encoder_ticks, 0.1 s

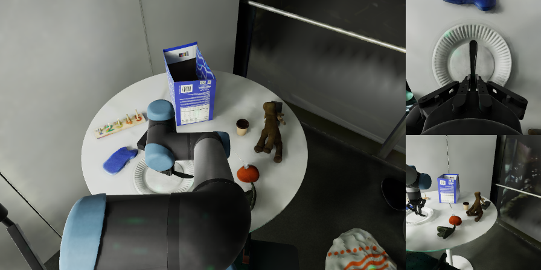R joints -168 -97 130 -123 -90 -64, 341 207 46, 0 0 -100, 97 -25 0, 13. Camera -202 -4 870, 66 11 -75, 17 -99 0
134,946,3526,652,1021,1321,13

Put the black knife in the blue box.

134,943,3526,653,1021,1321,0
